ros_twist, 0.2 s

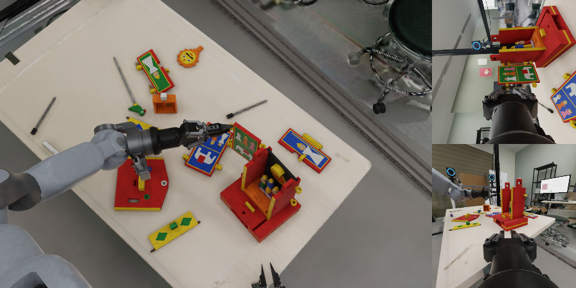R 378 114 43, 55 81 -21, 83 -56 -1, 20. L 520 404 169, 86 -51 -1, -1 0 -100, 10. Camera 106 -6 1335, 28 31 -91, 74 -67 0

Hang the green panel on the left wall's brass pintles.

right_twist: {linear: {x: 0.000, y: 0.000, z: 0.000}, angular: {x: 0.00, y: 0.00, z: 0.00}}
right_gripper: {position: 0.019}
left_twist: {linear: {x: 0.007, y: 0.000, z: -0.004}, angular: {x: 0.00, y: 0.00, z: 0.00}}
left_gripper: {position: 0.000}
